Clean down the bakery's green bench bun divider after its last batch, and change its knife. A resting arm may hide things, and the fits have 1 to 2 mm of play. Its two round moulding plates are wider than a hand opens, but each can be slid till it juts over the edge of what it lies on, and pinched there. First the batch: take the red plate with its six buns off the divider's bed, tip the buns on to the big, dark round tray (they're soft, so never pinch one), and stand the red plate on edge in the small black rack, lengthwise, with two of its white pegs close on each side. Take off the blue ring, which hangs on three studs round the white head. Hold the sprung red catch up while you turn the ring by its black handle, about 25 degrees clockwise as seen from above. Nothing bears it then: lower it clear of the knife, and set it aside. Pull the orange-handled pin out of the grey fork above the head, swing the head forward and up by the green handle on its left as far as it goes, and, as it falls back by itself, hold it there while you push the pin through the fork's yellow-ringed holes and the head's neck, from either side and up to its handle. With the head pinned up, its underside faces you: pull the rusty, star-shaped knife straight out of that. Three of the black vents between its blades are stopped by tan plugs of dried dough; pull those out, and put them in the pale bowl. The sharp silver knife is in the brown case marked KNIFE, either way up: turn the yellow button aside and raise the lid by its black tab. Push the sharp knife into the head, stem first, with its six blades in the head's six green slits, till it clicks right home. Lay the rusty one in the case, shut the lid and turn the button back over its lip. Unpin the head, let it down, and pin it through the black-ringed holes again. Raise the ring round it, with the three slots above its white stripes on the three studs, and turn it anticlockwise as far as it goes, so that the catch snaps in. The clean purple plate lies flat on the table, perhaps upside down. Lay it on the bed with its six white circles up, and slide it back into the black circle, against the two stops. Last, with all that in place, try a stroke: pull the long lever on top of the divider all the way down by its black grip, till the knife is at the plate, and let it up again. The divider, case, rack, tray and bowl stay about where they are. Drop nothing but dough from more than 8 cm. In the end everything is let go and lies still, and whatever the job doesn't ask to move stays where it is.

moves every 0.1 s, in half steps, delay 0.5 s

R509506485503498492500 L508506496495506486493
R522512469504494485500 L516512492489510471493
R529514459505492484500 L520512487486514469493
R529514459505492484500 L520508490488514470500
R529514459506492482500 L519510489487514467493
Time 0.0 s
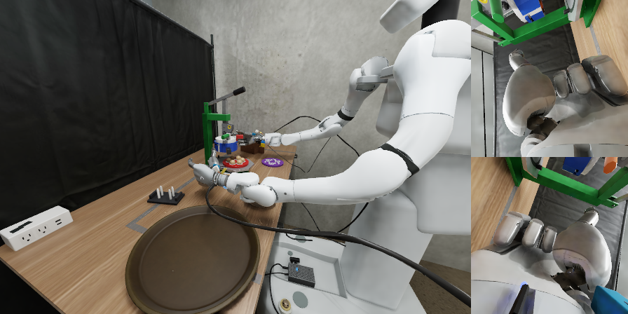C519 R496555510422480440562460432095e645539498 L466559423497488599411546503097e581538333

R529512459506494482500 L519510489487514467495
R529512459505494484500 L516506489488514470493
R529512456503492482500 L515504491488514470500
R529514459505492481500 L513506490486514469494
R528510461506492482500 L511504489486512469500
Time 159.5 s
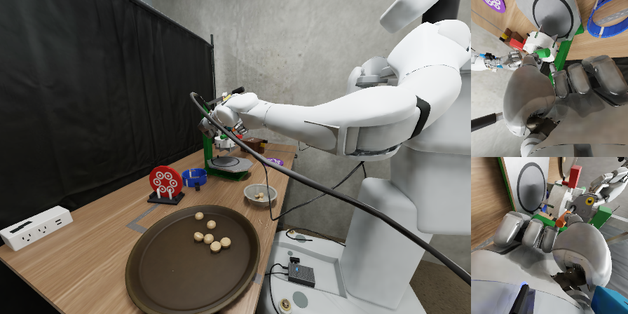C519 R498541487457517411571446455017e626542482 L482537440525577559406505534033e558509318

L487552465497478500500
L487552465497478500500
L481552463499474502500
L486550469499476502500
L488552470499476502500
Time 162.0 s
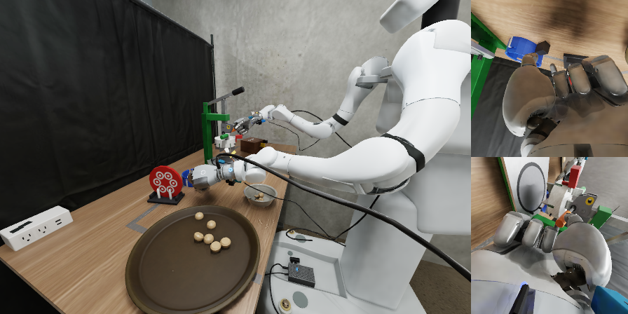C519 R498541487457517411571446455017e626542482 L460585412472579555410497457037e574532327

hold
hold
hold
hold
R496500495
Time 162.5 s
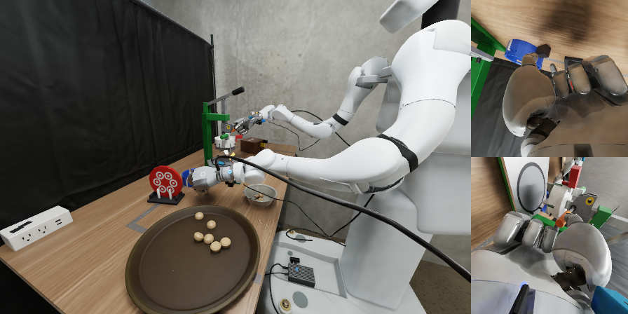C519 R498541487457517411571446455017e626542482 L460587413472579555410497457037e573532329

R495500491
R494500488
R494500485
R494500485
R495498486
R495498486
R494498485
R494498485
R494498485
R494498485
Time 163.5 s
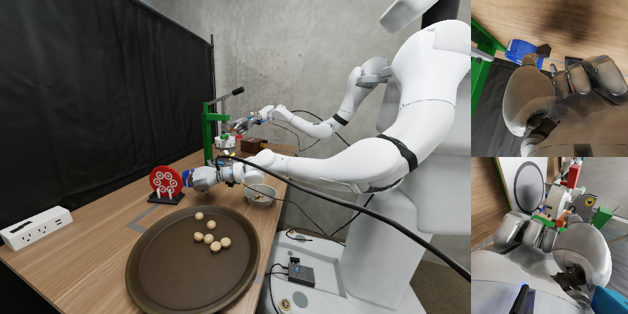C519 R497542484457517411571445455017e625542481 L460587413472579555410497457037e573532329

R494498488
R494498488
R494500485
R497500485
R497500485
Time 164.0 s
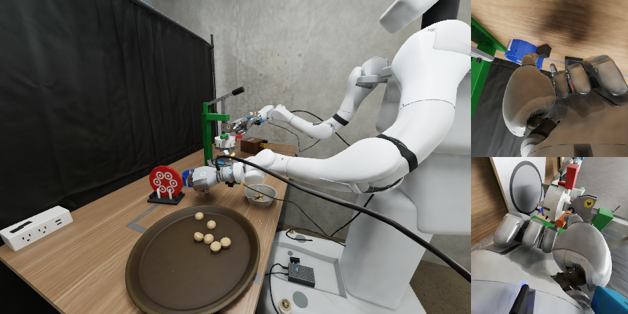C519 R495542481457517411571445455017e624542480 L460587413472579555410497457037e573532329

R497498485
R497500485
R497500485
R496500482
R496500482
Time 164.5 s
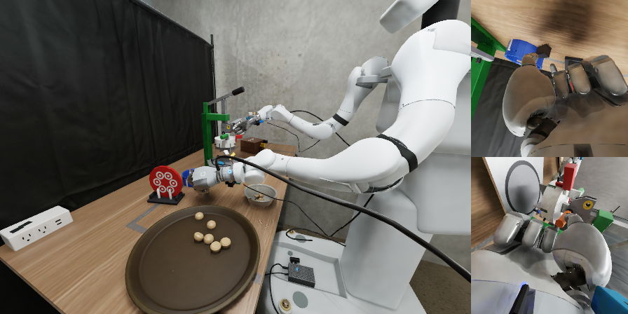C519 R494541479457517411571446455017e623542479 L460587413472579555410497457037e573532329

R499498489
R500500493
R500500493
R500500493
R500500493
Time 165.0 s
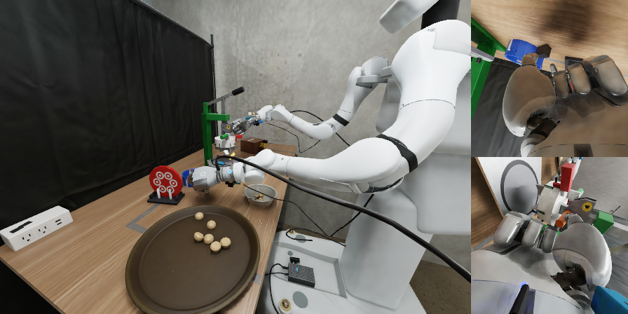C519 R493541476457517411571446455017e623542477 L460587413472579555410497457037e573532330

R500500493
R500500493
R500500493
R500500500
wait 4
R501500498500500500522 L494514511500498500500
R501500498500500500522 L489528521
R500500500500500500517 L491536528500498500500
R499502504 L488538526
R512502527 L492526517
R524502551 L495514509
R532514573496504499500 L496504502500498500462
R534524577490504497500 L499502502500498500462
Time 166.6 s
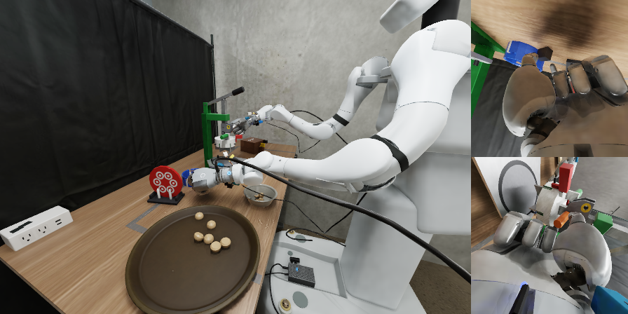C519 R492541475457517411571446455032e623542477 L458591416471579554410497456037e572533333

R526526555492504497500 L500500500500500500486
R522536550485504496500 L501500498500500500486
R523548546474504498500 L501500498500500500486
R522554550476506494500
R516560532472504494500
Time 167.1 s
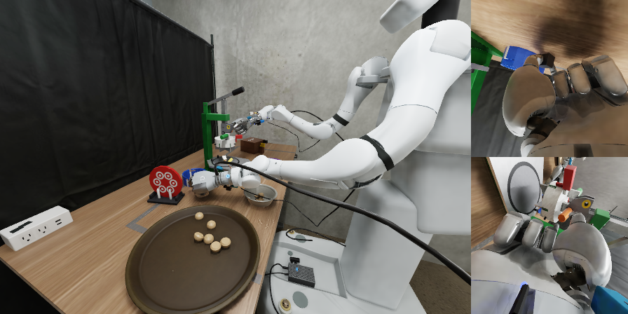C519 R496541483458515411572445457033e625542480 L457595419470579554411497455017e571535339

R508562516467504497500
R504546511478504496500
R497538498482504497513 L500490497
R491530488483502499513 L500480497
R491536483482502497507e496500495 L497476498
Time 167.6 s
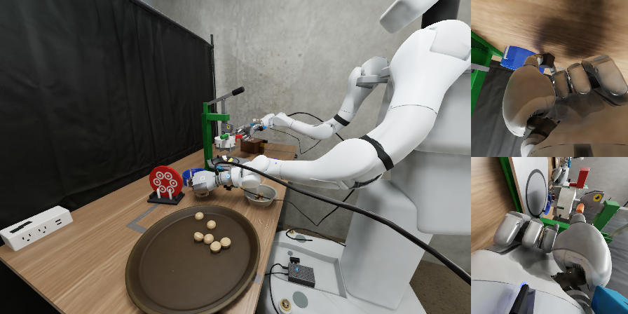C519 R501551492456501410569437466033e627542481 L457595420470579554411497455017e571535339

R495524494488502496500 L497482500
R496520495492502497520 L497486500
R495518496493502500520 L498486499
R495516494493502500510 L498486499
R495514496493502500500 L498486499
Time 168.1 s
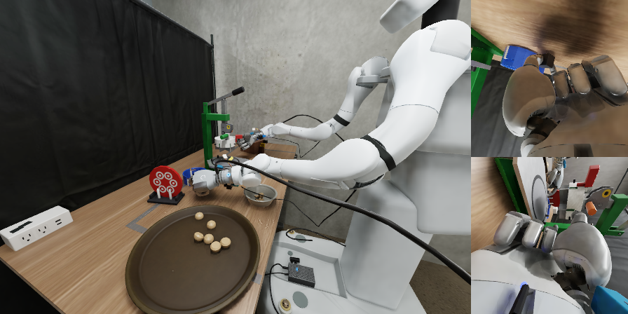C519 R501561490455484412568430478044e625542479 L457593419470579554411497455017e571534338

R497510498493502500500 L498488499
R496512499494502498500 L498488499
R496512499494502498500 L498490499
R497508500 L498492499
R499504504 L498496499
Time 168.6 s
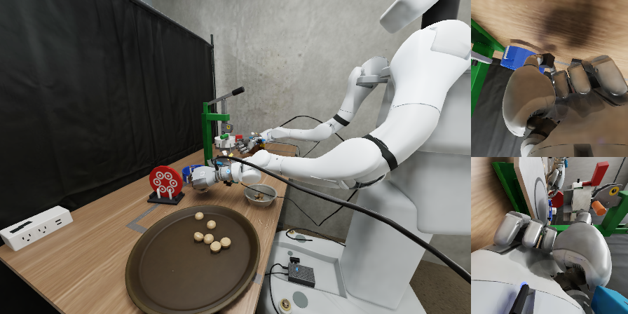C519 R500565487454478414567427483064e624542478 L457590419470579554411497455017e571534337

R500502507
R500500507
R501500508
R501500508
R501500508
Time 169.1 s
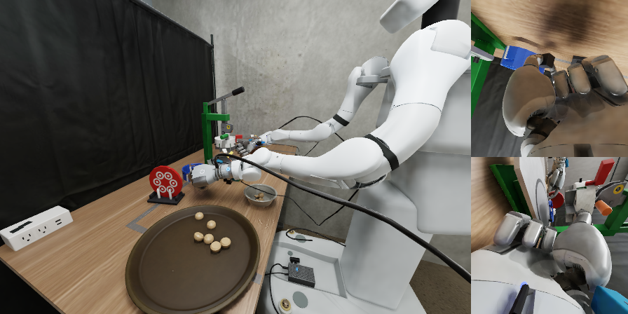C519 R499568485454475415566426486064e623542477 L457588420470579554411497456017e571534336

R500500507
R500500507
R501500506
R501502506
R501502506
R501502506
R501502506
R501500506
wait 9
L498470499
L500438497
L508420493502506501490
L520422487502512501490
L541458473502524501490
L558488467502536501490
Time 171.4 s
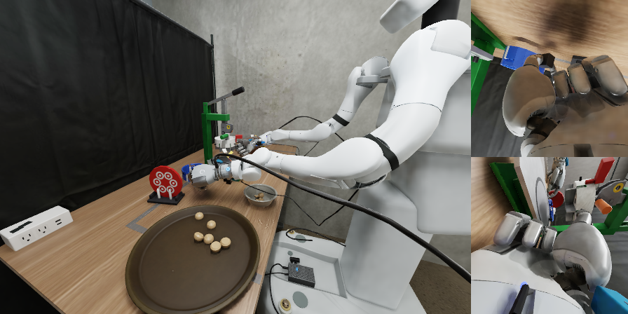C519 R499568486453475415566426485064e623542477 L457587419470579554411497455017e571533335

L565510482497540500490
L563512503497538500490
L556506536500536500490
L549508548498532499490
L529506538498520499490
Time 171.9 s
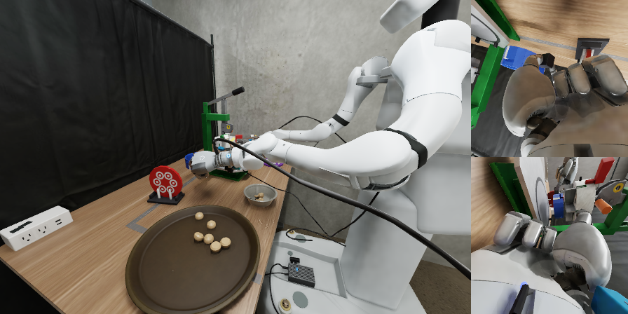C519 R499568486453475415566426485064e623542477 L464572416480577560404498471017e571527322

L520502543500516500490
L518504552500518500490
L517502543502514501490
L506498538502508501490
L503502538500506500490
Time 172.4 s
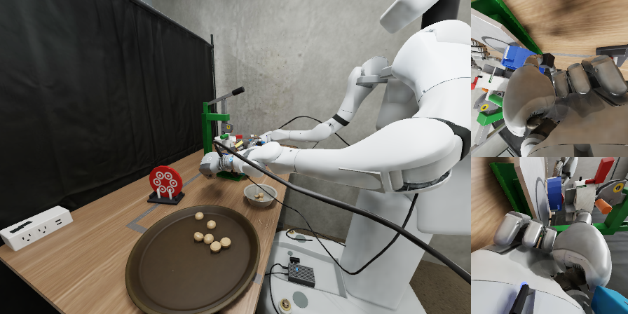C519 R499568486453475415566426485064e623542477 L477574422497578562400498497017e573521314

L507500543500506500490
L505498526
L504500521500504500490
L503502520
L504500524
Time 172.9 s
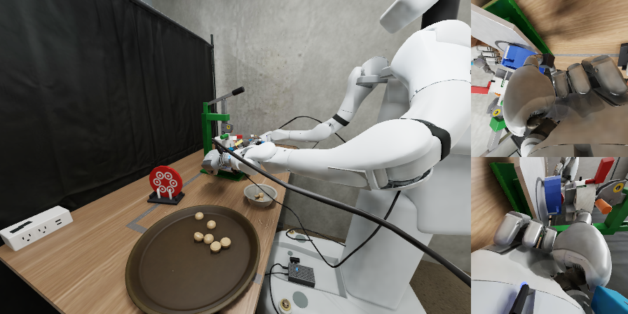C519 R499568486453475415566426485064e623542477 L480574431503578562400497508017e570522318

L504500521501504498490
L504502518
L502500517
L504500518500502500490
L502502514
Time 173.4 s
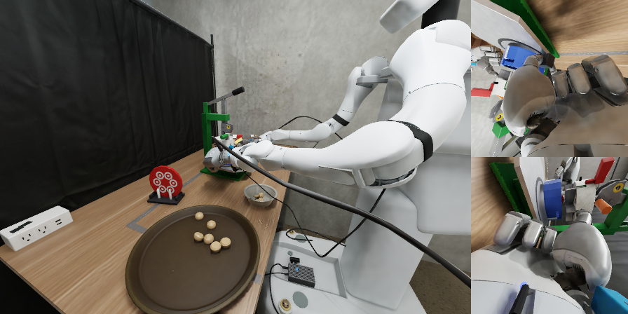C519 R499568486453475415566426485065e623542477 L481574437505579562401497511017e568523322

L501502508
hold
hold
hold
R500502493 L500496503502502501490
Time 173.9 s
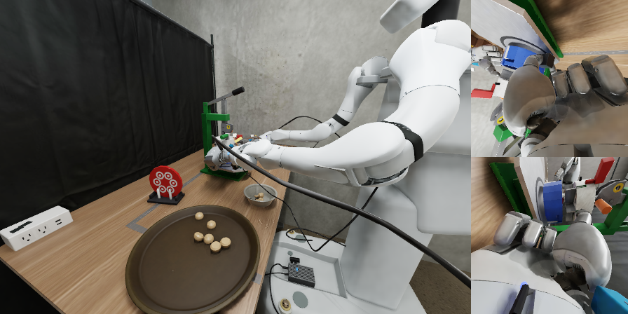C519 R499568486453475415566426485065e623542477 L481574441506578562401498513017e567524324

R500504487 L498492503
R501506486 L496490502
R501506483 L496488499
R499504482 L498484499
R499504482 L498484499
R499504482 L498484499
R501506483 L498484499
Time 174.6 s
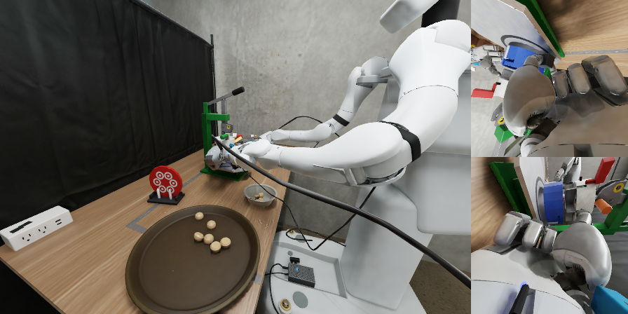C519 R499568486453475416566426485065e624542477 L481573442507578562401497514017e567524324

R501504483 L497484498
R499504482 L497484498
R499502482 L497484498
R498502483 L498484499
R498502483 L498490499
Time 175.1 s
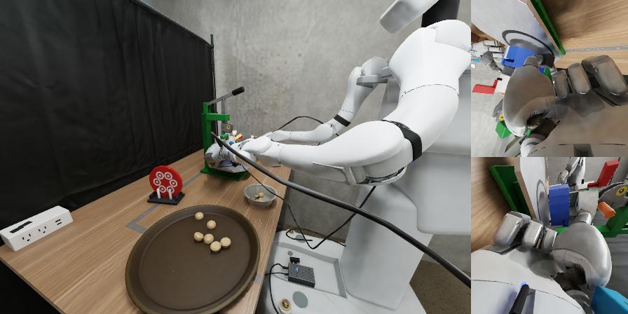C519 R498569483453475416566426485065e624543475 L481571443507578562401497514017e566524324

R497500480 L498494499
R499500482
R499500482
R499502482
R499502482
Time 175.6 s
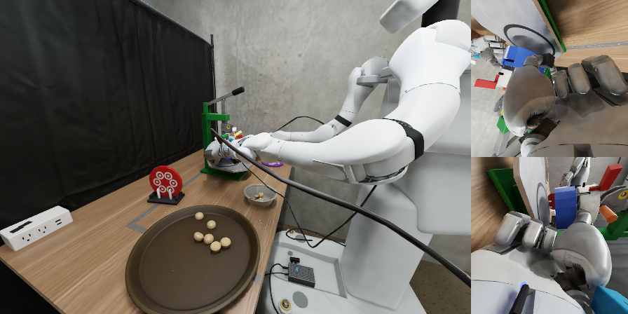C519 R498569480453475416566426485065e625543473 L481568443507578562401497514017e566523323

R500502487
R500502493
R499502494
R499502494
R499502494
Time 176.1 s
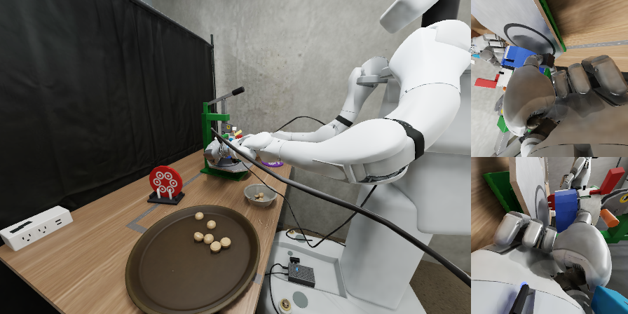C519 R498568477453475416566426485065e625544471 L481567442507578562401497514017e566523323

R499502494
R499502494
hold
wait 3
R500496500 L498498499
R500492500499500502500 L498496499500502500490
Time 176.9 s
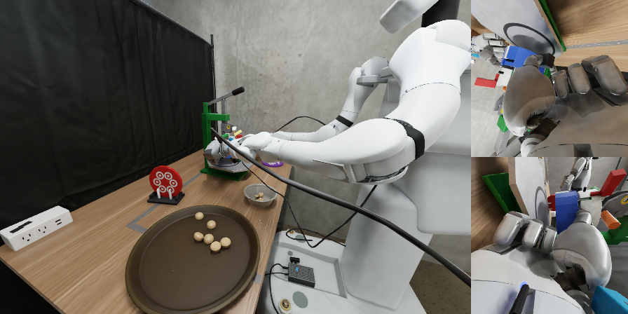C519 R498569476453475415566426485065e625544471 L481567442507578562401497514017e566522323

R500488500 L498492499
R502486501 L498490499
R502482501 L500488500
R502482501 L499488502
R500482500 L499486502
R501484498 L500488500
R501482498 L500486500
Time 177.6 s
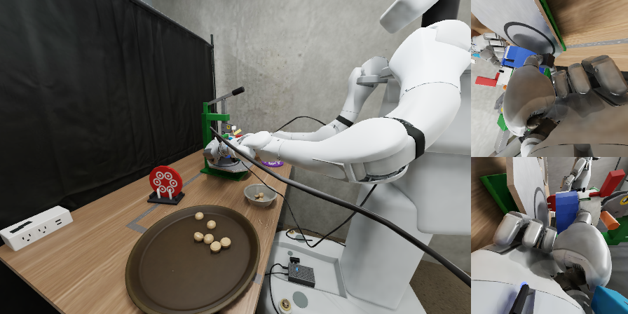C519 R498568476453475415566426485065e625544471 L481566442507578562401497515017e566522323

R500480500 L498486499
R500482500 L497486500
R500482500 L497488500
R500480500 L498488499
R500480500 L498486499
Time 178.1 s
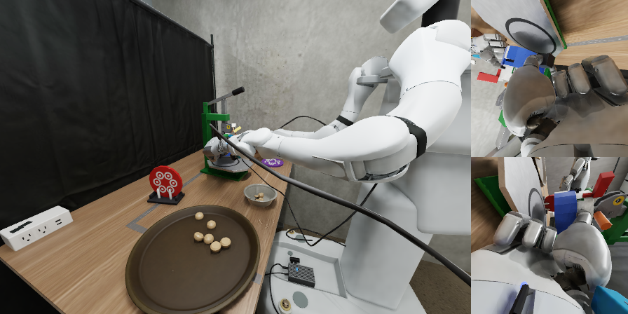C519 R498564476453475416566426486065e626544470 L481563442507578562401497515017e565521322

R500480500 L498486499
R500480500 L498488499
R500484500 L498492499
R500490500
R500490500
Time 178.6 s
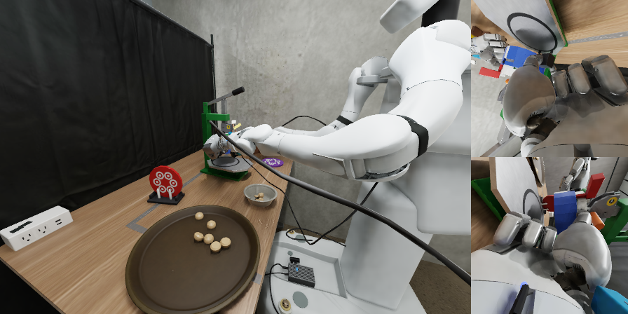C519 R498561476453475416566426486065e626545470 L481560442507578562401497515017e565520321

R500490500
R500490500
R500490500
R500490500
R500492500
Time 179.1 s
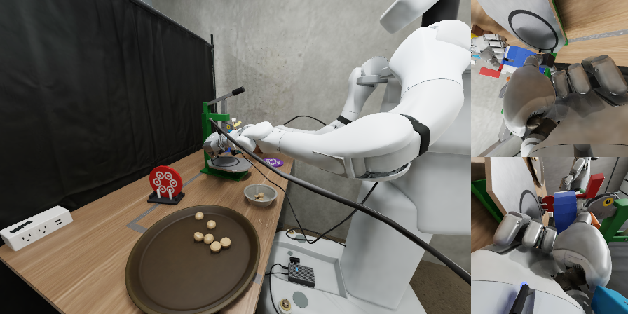C519 R498560476453475416565426486065e626545470 L481559442507578562401497515017e565520321

R497490500
R497490500
R494490501 L497496500
R492490501 L498496499
R489490501 L503496500500496500490
R487490500 L507498498500492500490
R486490502 L513498500500486500490
R486490502 L516498499500482500490
R489490501 L510498500502488501490
R492496501 L510498500502490501490
R492502501 L512498501500486500490
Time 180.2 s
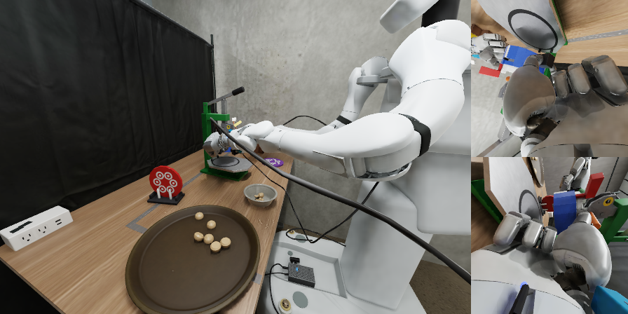C519 R497560475453475416565425486065e625544470 L481558442506578562401498513017e565520321

R493502502 L512498501500490500490
R495506506 L512498501502488501490
R497510510 L513498503502484501490
R498510509 L510498503502490501490
R502508514 L510498503500490500490
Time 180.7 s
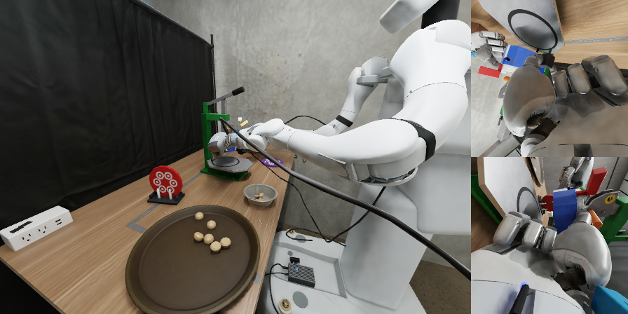C519 R495560475453475415566426486065e624544470 L484558441498578562400498500017e568523321

R502508517 L512498501500488500490
R504508518 L512498504502488501490
R504508518 L512500504500488503490
R504508518 L512500504499486502490
R502508517 L512500504500490500490
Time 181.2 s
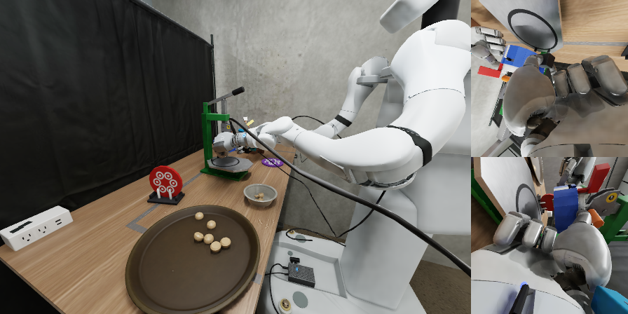C519 R495560476454474415567427486065e623543471 L486558441493578562400498491017e571527323

R502508517 L512500504500488500490
R504510518 L514500505502486501490
R503510515 L512500504502488501490
R503508510 L514500505500488500490
R502506504 L516500505500484500490
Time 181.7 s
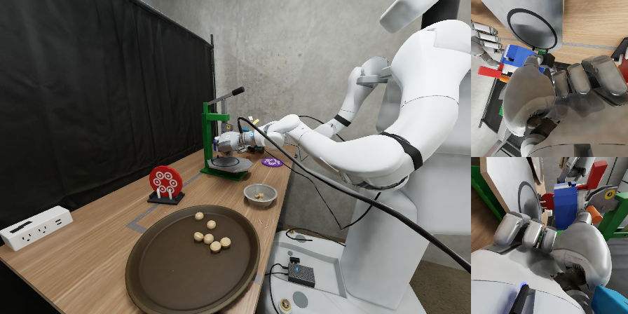C519 R495560479453474415567427486065e623543473 L489558441485578560402498479017e573531328

R502506504 L512500504500490500490
R501508506 L508500506
R501508506 L505500504
R502508504 L505502504
R502506504 L505502504
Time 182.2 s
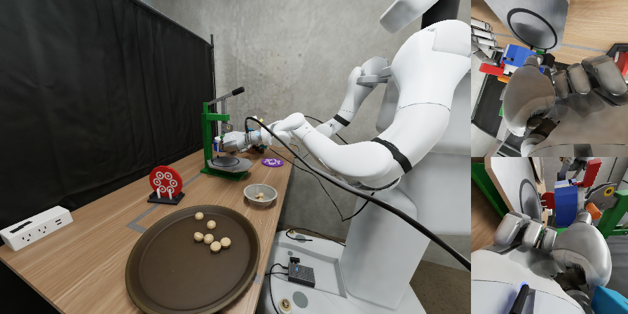C519 R495560481453474415567427486065e622542474 L491558442479578558405497469017e575535333

R502508504 L505502504
R502506504 L505502504
R502508504 L505502504
R502508504 L505500504
R502508504 L505500504
R502508504 L505500504
R502508504 L505500504
R502506504 L504500505
R502504501 L502500504
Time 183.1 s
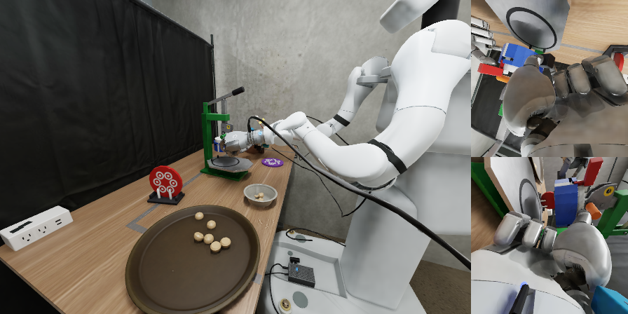C519 R495560481453474415567427486065e622542474 L492558442477578558406497466016e576537336

L502500504
L502502504
L502502504
L502500504
L502500504
L502500504
L502500504
L502502504
L502500504
L503500502
L503500502
L503500502
R525502517511498499500 L503500502500500500514
R550502533522496497500 L503500502
R558502540525494497500 L502502504
R559502535525494497500 L502504501501500498490
R560502536527494498500 L500504500500500500488
R557502534525494497500 L501506498
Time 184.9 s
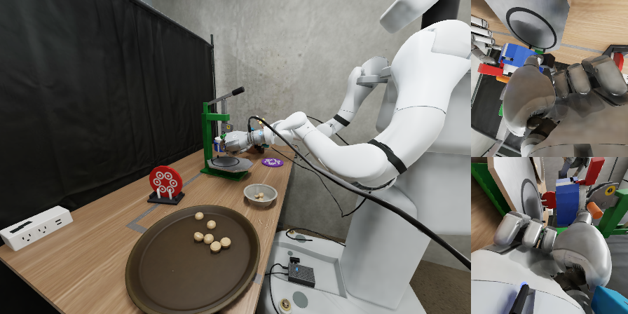C519 R496561482453475415566427485065e624543475 L492558442476578557406497465016e576537336

R557508534527494498500 L503508500500502497523
R562510535530494498500 L503508500500502497523
R554512529525494497500e554496534 L501506498498500499512e510506503
R553518523525494497500e558494532 L498506493e512508504
R559530518531492496500 L501510496
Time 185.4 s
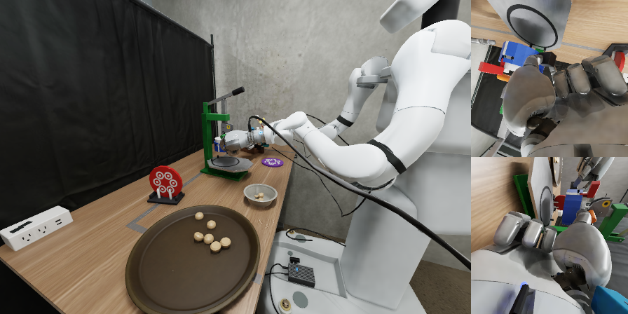C519 R510562492457496410565429472065e634544481 L492557442476578558406496465018e576537337

R547526511522494497500 L499512494
R545530507522494497500 L503490480
R551538509531494496500 L507472465
R542532507525496497500 L504474468
R543534503522494497512 L505474464496504502500
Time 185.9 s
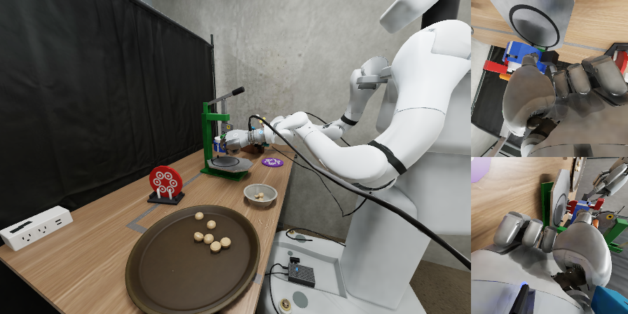C519 R525566500462521410565437458065e647544489 L493557443477578558406497467035e577537337

R549542505530492498512e555490510 L511472453491510505500
R540536503522494497506e548490509 L504476455492506507500
R543538500524494496510 L503486460490512510500e511476443
R550546503529492495510 L506494459486520512500e517462425
R543536500522494497505 L501500460488514509500
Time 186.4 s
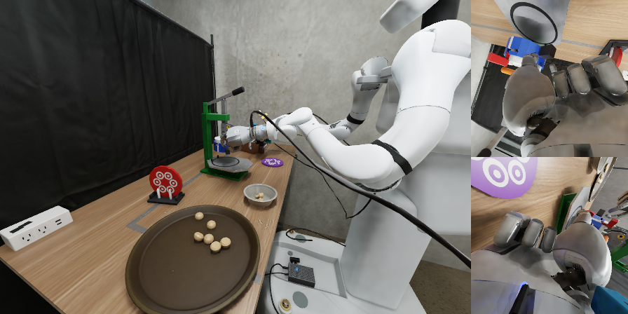C519 R535572502466539414566445449068e658543490 L494552439477578559406497467035e577536333

R544538499522494497510 L501500460487514510518
R549542502528494496510 L503500460486520512518
R542536502521494496506 L499502462487516510509
R521516496508496499500 L499500459486516512515
R505504496 L501498456483522515515
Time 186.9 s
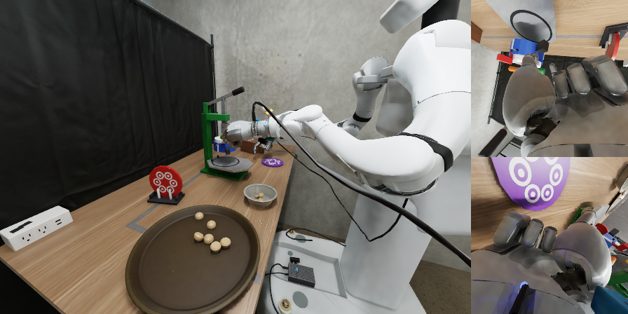C519 R545582504471559424567456440084e669541491 L496546431477580555403486480035e577528318

L498498450482522517521
L494500452483518515516
L495502461486516512508
L494504472492508507500e515480484
L494504475494506505515e520498490
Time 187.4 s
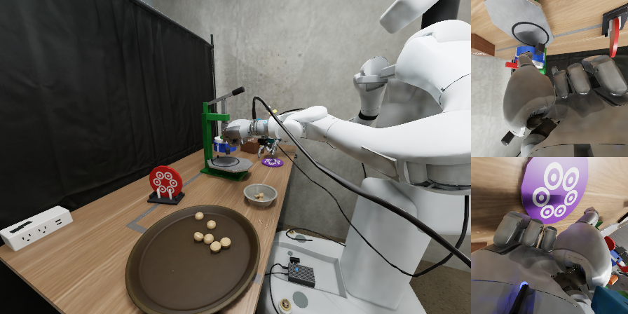C519 R553589504475570433569465437092e677539490 L498544424478583552403475499062e580516305

L497504478495506504515
L494502475492506507508
L494500475492506507500
L497502478491508505500e522500491
L496502479492506504500e526520495
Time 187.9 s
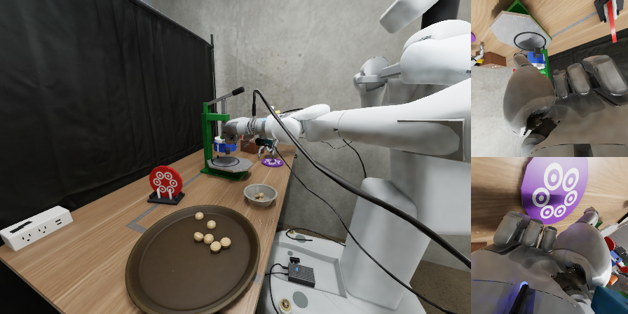C519 R553589504475570434569465437092e677539490 L499543417477585547408466516083e582502295

L492504484
L491502488
L495504494
L496504495
L496504495
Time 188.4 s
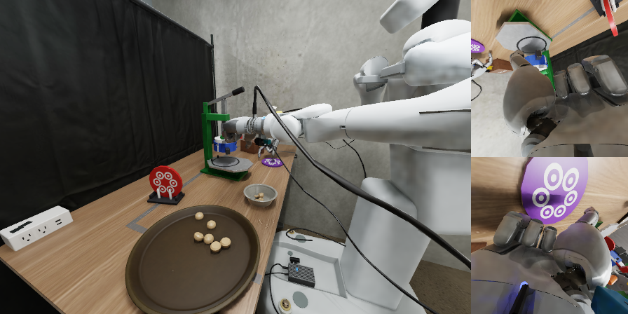C519 R553589504475570434569465437092e677539490 L500542414476587544411462526093e585499293

L495504494
L496504495
L496504495
L495504494
L495504494
L496504495
L496504495
L496504495
L495504494
L495504494
L495504496
L497504498
L495502496
L496502495
L496502495
L495502496
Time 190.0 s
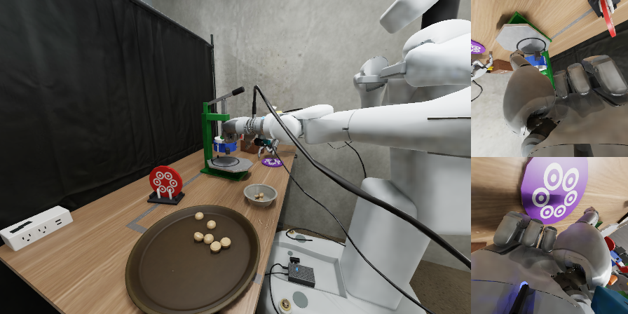C519 R553589504475570434569465437093e677539490 L499542412476587544411462526093e587501293

L495502496
L495502496
L495502496
L495502496
R504518501 L496502495
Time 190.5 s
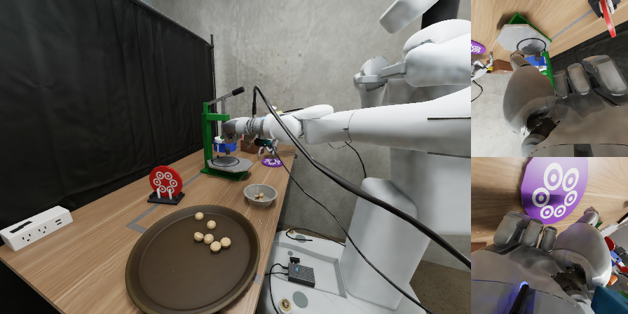C519 R553589504475570434569465437093e678539490 L499542412476587544411462526093e587501293

R507538500 L496502495
R520542497 L495502496
R527532491 L497502498
R534516488 L497502498
R537506488 L496504495
R541504486 L496502495
R542504485 L495502496
R542504485 L497502498
R541504483 L497502498
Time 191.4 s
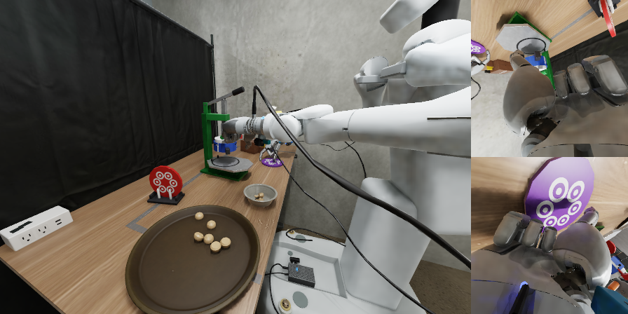C519 R557595503475570434569466437093e681539487 L499542412476587544411462526093e587501293

R541504483 L495502496
R542504485 L495502496
R527504491 L498502496
R523504493 L498502496
R525504491 L495502496
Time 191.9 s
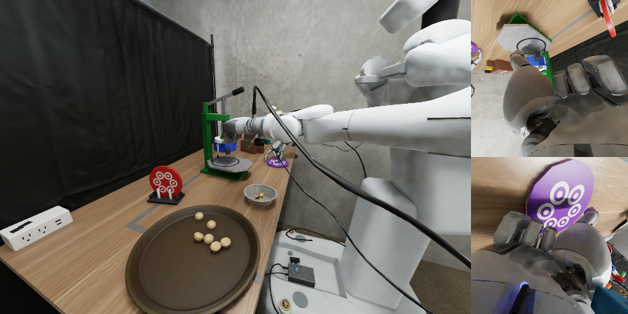C519 R565595500475571434569466437093e688537484 L499542412476587544411462526093e587501293

R527504491 L495502496
R519504495e514490501 L497502498
R515504497e512490504 L498502496
R516504495 L496502495
R518504493 L495502496
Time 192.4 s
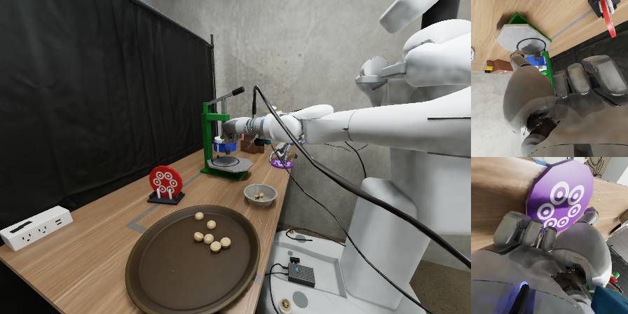C519 R572595497475571434569466437093e694535481 L499542412476587544411462526093e587501293

R518504493 L497502498
R518504493 L497502498
R514504495 L495502496
R508504499 L495502496
R506504499 L495502496
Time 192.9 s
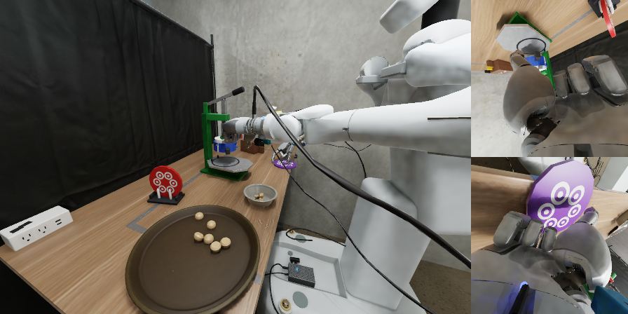C519 R575595495474571434569466437093e698532480 L499542412476587544411462526093e587501293

R504504501 L496502495
R504504501 L496502495
R504504501 L497502498
R504504501
R504504501
